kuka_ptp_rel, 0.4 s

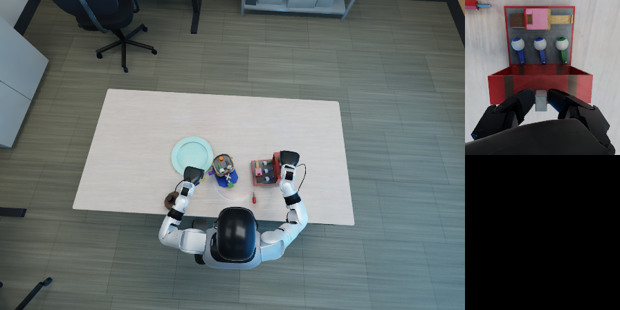R joints -47 -54 23 0 -47 32 39, 367 -214 173, 3 -2 -100, 99 16 2, 14, tips -9 71 129, -7 90 126, -47 41 57. L joints -11 43 -9 -19 54 9 -22, 271 192 94, 2 -1 -100, 92 -40 2, 14, tips 2 74 121, 1 95 127, 45 46 56. Camera 65 16 1132, 32 1 -95, 8 -100 1

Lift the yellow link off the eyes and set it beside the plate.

R: PTP_REL {A1 0.73, A2 -1.43, A3 -3.03, A4 6.51, A5 4.31, A6 -6.60, A7 -3.47}
R: GRIP(0.0)
L: PTP_REL {A1 0.56, A2 -2.43, A3 -3.13, A4 8.32, A5 2.55, A6 -1.89, A7 8.20}
L: GRIP(0.0)
